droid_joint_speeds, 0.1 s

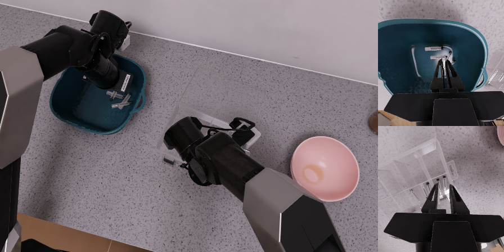R joints 51 137 -110 53 -31 81, 340 -39 48, 37 -24 -90, -53 -85 1, 24. L joints -9 129 -103 44 3 -3, 455 264 61, 23 -1 -97, -8 -100 0, 8. Camera 141 0 748, 35 9 -93, 25 -97 0

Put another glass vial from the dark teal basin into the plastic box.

[-0.04, -0.35, -0.23, 0.50, 0.05, -0.39, 0.75, -0.56, -0.14, -0.50, 0.73, 0.34, -0.38, 1.00]
